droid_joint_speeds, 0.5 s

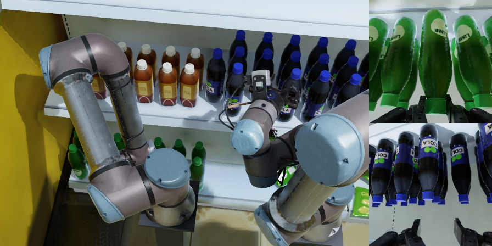R joints 128 -96 159 -212 -145 27, 300 -83 782, 89 -34 -29, 36 93 0, 54. L joints 122 -14 130 -77 119 -159, 309 404 232, 84 -5 -53, 6 100 -1, 32. Camera -579 100 1792, 57 6 -82, 11 -99 0

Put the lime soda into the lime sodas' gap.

[0.00, 0.00, 0.00, 0.00, 0.00, 0.00, 0.39, -0.05, 0.00, -0.06, 0.07, -0.03, -0.01, 1.00]
